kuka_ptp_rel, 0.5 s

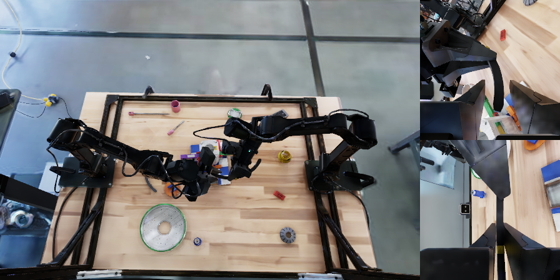R joints -8 93 67 -35 -42 15, -61 -70 176, -61 44 -65, 72 -4 -70, 7. L joints -13 97 64 -2 -19 43, -56 -19 181, 13 -82 -55, -63 36 -69, 27. Camera -314 6 1024, 42 0 -91, 1 -100 1

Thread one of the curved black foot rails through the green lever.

R: GRIP(0.0)
L: PTP_REL {A1 -0.18, A2 0.07, A3 -0.24, A4 0.29, A5 -0.11, A6 0.02}
L: GRIP(0.0)
